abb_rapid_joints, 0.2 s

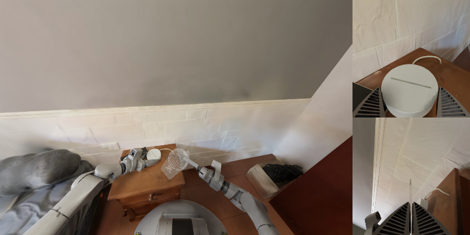R joints -66 -5 9 -84 41 -36 59, 457 -33 105, 61 79 6, 38 -22 -90, 3. L joints 71 39 1 -111 -23 27 -22, 517 205 46, 69 -45 -57, -55 -83 -1, 103. Base. Camera 45 25 697, 84 0 -54, 0 -100 0
T_ROB_R: MoveAbsJ [-65.6,-5.1,8.9,-84.4,40.9,-36.0,59.1], vmax, fine, tool0;
T_ROB_R: g_MoveTo 3.5;
T_ROB_L: MoveAbsJ [71.3,39.3,0.7,-111.4,-23.3,27.4,-22.0], vmax, fine, tool0;
T_ROB_L: g_MoveTo 102.6;
Set_base [0.0,0.0,0.0];

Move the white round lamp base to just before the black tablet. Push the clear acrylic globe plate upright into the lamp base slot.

T_ROB_R: MoveAbsJ [-65.1,-5.9,8.2,-84.9,39.9,-34.8,60.0], vmax, fine, tool0;
T_ROB_R: g_MoveTo 0.0;
T_ROB_L: MoveAbsJ [74.8,37.7,-0.7,-114.9,-23.3,28.9,-18.2], vmax, fine, tool0;
T_ROB_L: g_MoveTo 61.5;
Set_base [-0.1,0.1,0.0];
